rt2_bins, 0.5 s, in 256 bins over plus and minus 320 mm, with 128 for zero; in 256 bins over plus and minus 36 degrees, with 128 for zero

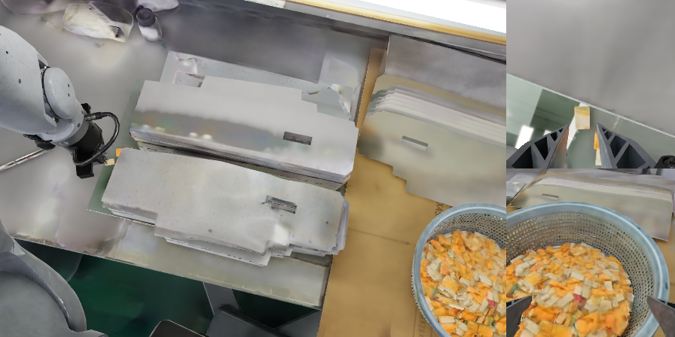R 251 -401 155, 75 31 -58, 37 -93 -1, 82. L 282 405 30, 5 -7 -100, 84 54 0, 20. Camera 101 7 824, 32 14 -94, 40 -92 0

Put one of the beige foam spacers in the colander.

0 128 128 128 128 128 128 2 128 128 124 128 128 128 191
